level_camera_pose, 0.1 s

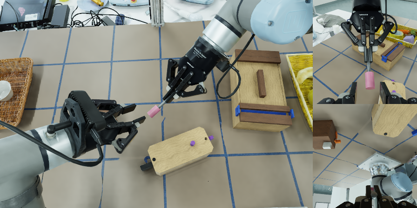R 13 481 236, -60 64 -48, 62 -1 -79, 8. L -69 452 179, 67 54 51, 60 1 -80, 37. Camera 817, -4 91 41, 100 4 0
R503620309440564452562499421008 L483613295567554551560501420037

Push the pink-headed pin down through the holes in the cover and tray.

R503619310432553450560501420000
